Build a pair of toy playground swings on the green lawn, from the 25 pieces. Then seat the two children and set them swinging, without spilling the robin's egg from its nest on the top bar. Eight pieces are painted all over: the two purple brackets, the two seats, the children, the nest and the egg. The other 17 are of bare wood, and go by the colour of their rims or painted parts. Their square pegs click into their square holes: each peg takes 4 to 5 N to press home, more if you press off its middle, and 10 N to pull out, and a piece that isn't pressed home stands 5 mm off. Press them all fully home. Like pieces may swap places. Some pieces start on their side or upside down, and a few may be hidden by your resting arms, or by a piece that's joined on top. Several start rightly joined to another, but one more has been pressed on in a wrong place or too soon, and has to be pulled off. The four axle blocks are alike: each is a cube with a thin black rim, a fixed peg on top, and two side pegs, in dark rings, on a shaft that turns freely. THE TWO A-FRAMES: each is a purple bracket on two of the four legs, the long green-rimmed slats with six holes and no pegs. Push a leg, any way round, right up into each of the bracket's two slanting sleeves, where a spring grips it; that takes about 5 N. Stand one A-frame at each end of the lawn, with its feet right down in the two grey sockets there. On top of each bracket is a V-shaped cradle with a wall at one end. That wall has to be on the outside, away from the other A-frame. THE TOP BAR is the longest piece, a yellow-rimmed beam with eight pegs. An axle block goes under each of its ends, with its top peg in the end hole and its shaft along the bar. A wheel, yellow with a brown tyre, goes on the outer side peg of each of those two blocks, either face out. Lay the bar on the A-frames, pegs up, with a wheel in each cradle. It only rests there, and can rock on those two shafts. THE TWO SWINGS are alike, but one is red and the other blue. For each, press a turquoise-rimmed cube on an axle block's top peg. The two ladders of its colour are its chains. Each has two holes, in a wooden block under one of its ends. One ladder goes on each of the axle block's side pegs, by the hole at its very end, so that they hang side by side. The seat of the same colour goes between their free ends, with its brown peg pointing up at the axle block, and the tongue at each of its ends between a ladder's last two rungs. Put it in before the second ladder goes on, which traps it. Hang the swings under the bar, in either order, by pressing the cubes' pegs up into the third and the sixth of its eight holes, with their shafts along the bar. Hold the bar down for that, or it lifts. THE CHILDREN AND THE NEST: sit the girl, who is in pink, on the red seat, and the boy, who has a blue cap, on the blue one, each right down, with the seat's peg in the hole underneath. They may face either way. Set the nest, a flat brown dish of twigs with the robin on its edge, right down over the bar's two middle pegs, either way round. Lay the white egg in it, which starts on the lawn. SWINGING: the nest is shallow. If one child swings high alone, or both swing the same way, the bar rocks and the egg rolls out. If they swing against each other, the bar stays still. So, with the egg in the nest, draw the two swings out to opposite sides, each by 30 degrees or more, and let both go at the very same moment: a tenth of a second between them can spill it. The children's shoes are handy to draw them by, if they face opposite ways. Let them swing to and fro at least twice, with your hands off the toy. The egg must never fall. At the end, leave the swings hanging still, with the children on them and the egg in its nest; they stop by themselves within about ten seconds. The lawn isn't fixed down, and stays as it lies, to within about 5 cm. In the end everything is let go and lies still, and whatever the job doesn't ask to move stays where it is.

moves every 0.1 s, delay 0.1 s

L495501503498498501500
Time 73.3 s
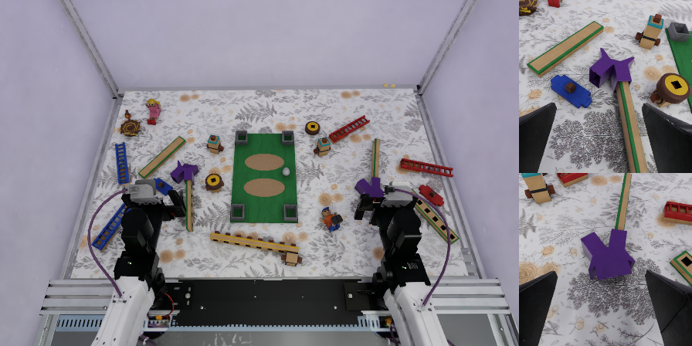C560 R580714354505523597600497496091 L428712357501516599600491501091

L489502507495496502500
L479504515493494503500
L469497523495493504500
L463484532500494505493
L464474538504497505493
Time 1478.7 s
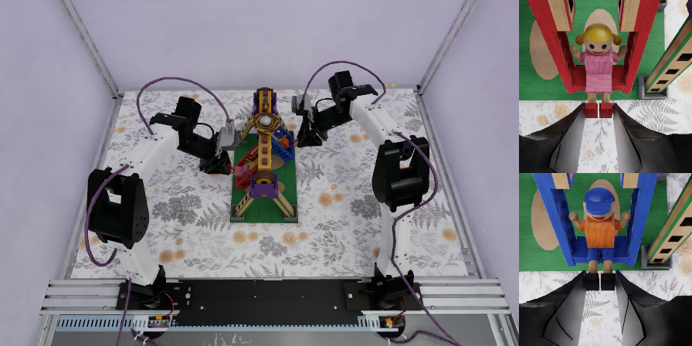C560 R525706397421561502502500600028 L474706372576566499498501400028

R498500501500499496500 L496493501500500506500
R497503501 L498495501500500504500
R495505501 L499497501
R496504501 L500497502
R496504501 L499497502
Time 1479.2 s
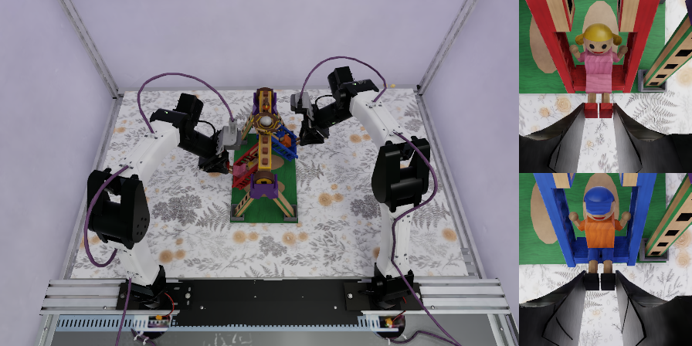C560 R526705397424564502502499600028 L474705372572569499497502400028

R496504502 L499497502
R496504501 L499498501
R496504501 L500498501
R496504501 L500498502
R496504501 L500498502
R496504501 L500498502
R496504501 L500498502
R496504502 L500498502
R496504501 L500498502
R497503501
R498503501
R498503501 L502500501
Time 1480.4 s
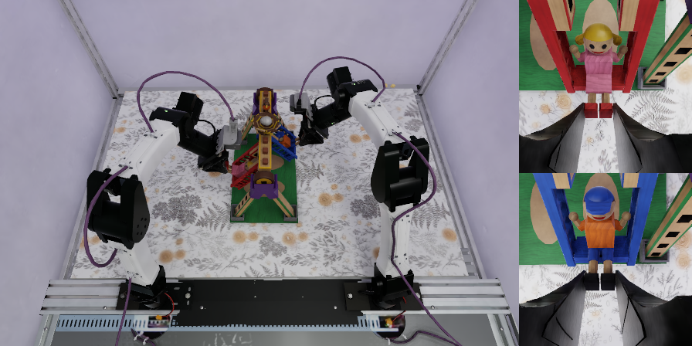C560 R525705397424565502502499600028 L473704372571570500498502400028

R498503501 L502500501
R498503501 L502500501
R498503501 L502500501
R498503501 L502500501
R498502501 L502500501
R498502501
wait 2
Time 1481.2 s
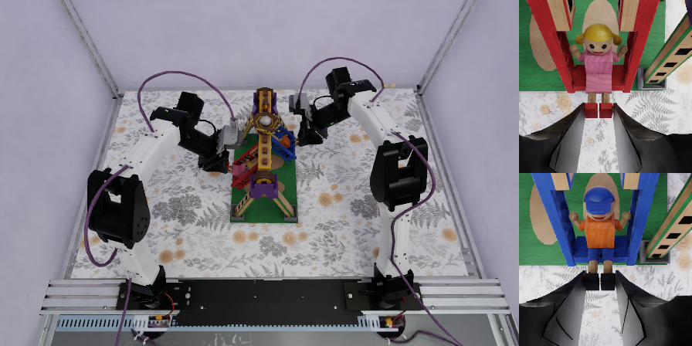C560 R525706397424565501501499600028 L473705372571570499497502400028

hold
R499500501500499501519 L501500501499500499520
R499500501500499500519 L501500501499500499520
R500500500500500500515 L501500501500500499516
R500500498
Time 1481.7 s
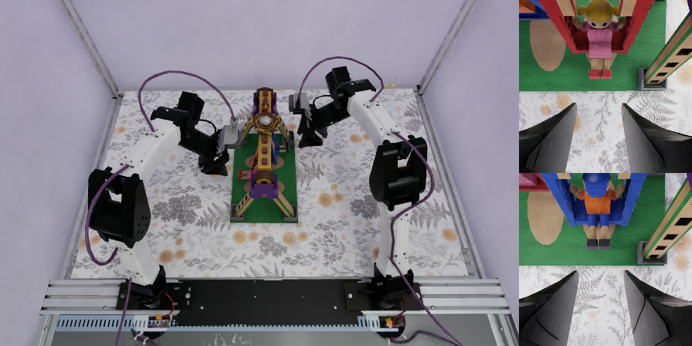C560 R525706398424565502501498600047 L473705372571571499497501400047

R500501497
R500501497
R500501497
R503499498498501500513 L498497499500500499513
R506498498498501500513 L496496500499499499513
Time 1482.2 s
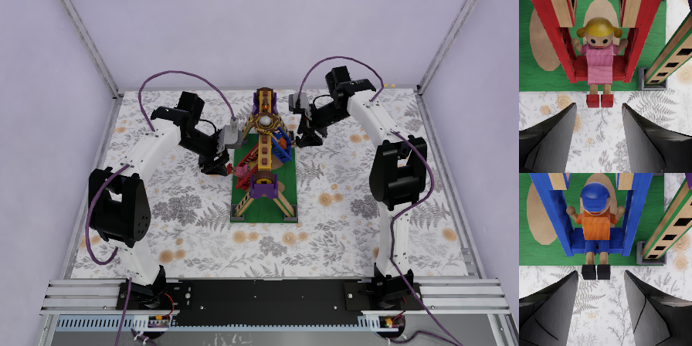C560 R525706398424565502501498600050 L473705372571571499497501400051

R513490498498501500509 L490487499499499499509
R518482497 L485479500
R526473497 L477468501
R532469495 L472463499
R531473492496500500500 L474467496
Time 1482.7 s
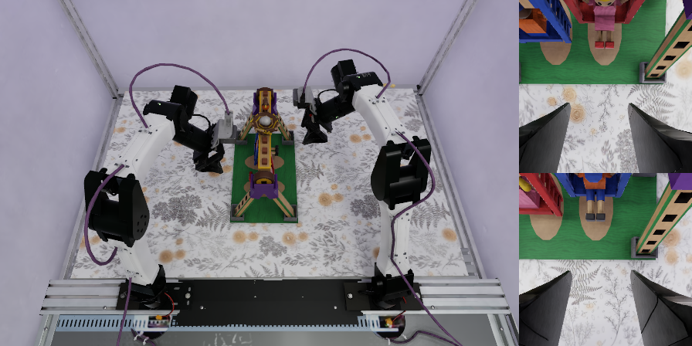C560 R530697400424565504501495600060 L468697374571570502499504400060

R525479488494500501500 L477474492497502499500
R515491486493499501500 L486488490495502499500
R507498486493499501500 L492497490495502499500
R502501489494499502500 L497501492496501499500
R501501492495500502500 L498501495497500499500
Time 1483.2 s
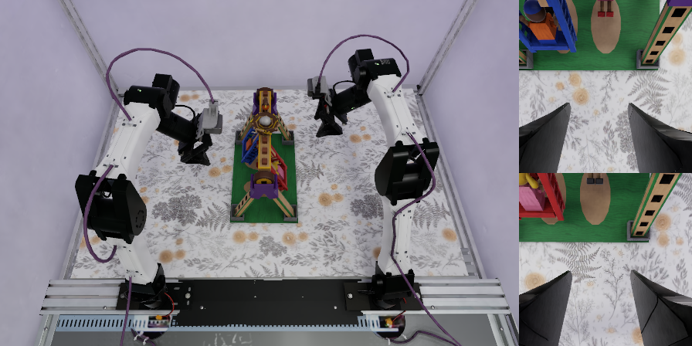C560 R536692399425566503500497600060 L463690373571570500497503400060

R500500495496500502500 L498501498
R500499496497500502500 L498501498
R500499497497501502500 L499501498
R500500496497501502500 L499501498
R500500496497501502500 L498501498
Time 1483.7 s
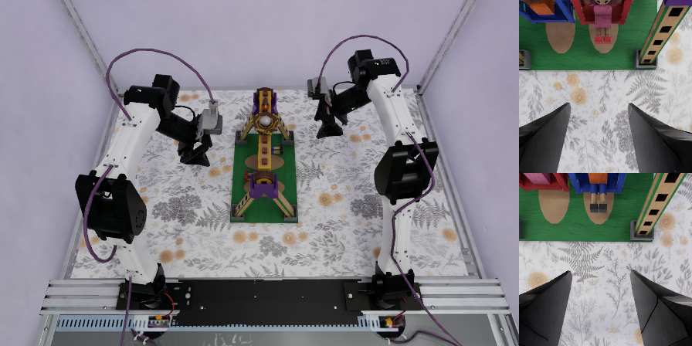C560 R536692398425566502500497600060 L463690373571570500497503400060

R500500496497501502500 L498501498
R500500496497501502500 L499501498
R500500496497501502500 L499501498
R500500496497501502500 L498501498
R501500496498501502500 L498501498
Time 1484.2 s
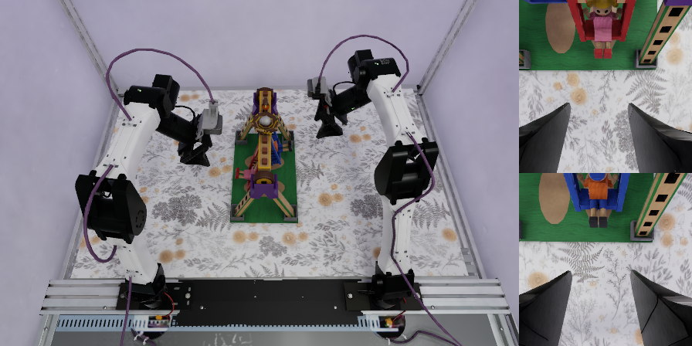C560 R536692398424565502500498600060 L463690373571570500497503400060

R501500497 L498501498
R502499498 L499501498
R501495500 L499500498
R501495500 L498501498
R501495500 L498501499
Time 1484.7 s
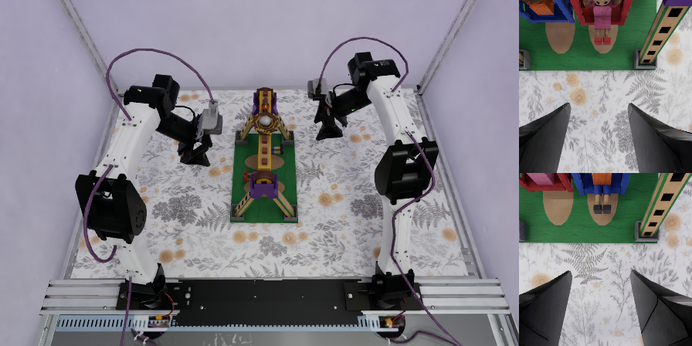C560 R536693397424565500500500600060 L463690373571570500497502400060

R501496500 L498501499
R501496500
R501496500
R501495500 L498501499
R501495500
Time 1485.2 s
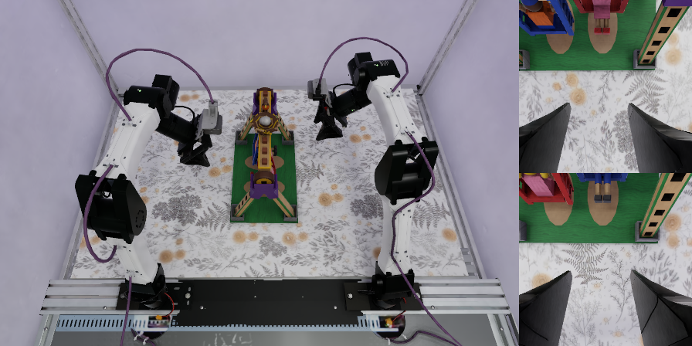C560 R536694397424565500500500600060 L463690373571570500498502400060

R501495500
R501495500
R501495500
R501495500
R501495500
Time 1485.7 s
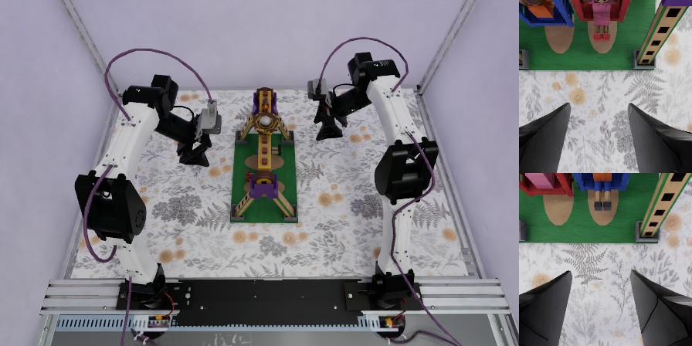C560 R536694397424565500500501600060 L462690373572570500498502400060

R501495500
R501494500
R500494500
R500493501
R500493500
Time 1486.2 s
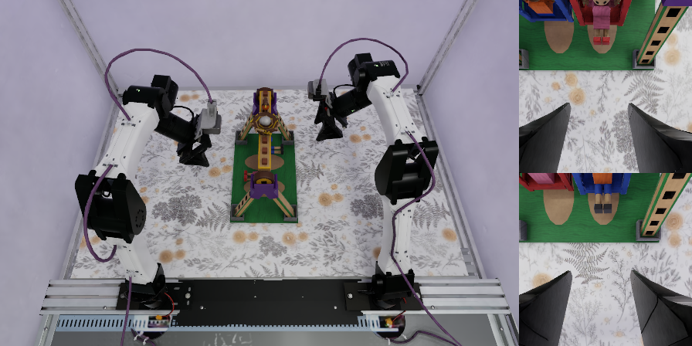C560 R536694397424565500500501600060 L462690373572570499498501400060

R500493500
R500493500
R500493500
R500493500
R500493500
R500493500
R500493500
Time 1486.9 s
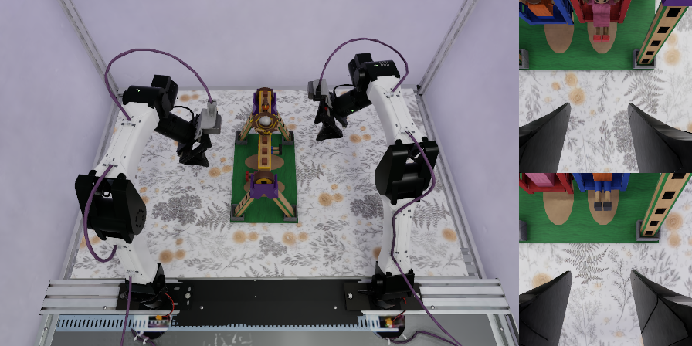C560 R536694397424565500501501600060 L462690373572570499498501400060

R500494500
R500495500
R500495500
R500495500
R500495500
R500495500
R500495500
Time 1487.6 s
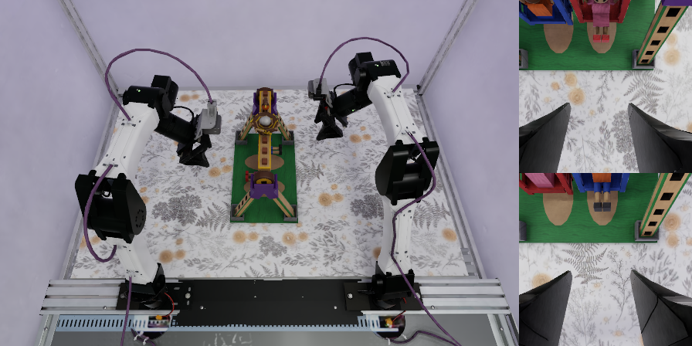C560 R536693397424565500501500600060 L462690373572570499498501400060

done
